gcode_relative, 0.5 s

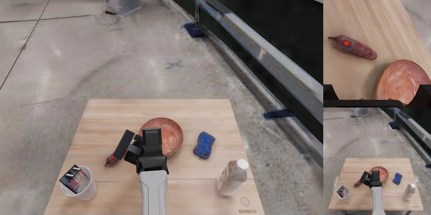R 564 55 92, 59 40 -70, 79 -46 41, 44. Camera 235 0 741, 66 -1 -75, -2 -100 -1

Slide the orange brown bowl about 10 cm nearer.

G91 G1 X12.4 Y-4.6 Z-18.6 A0.0 B-0.1 C0.0 S44.1
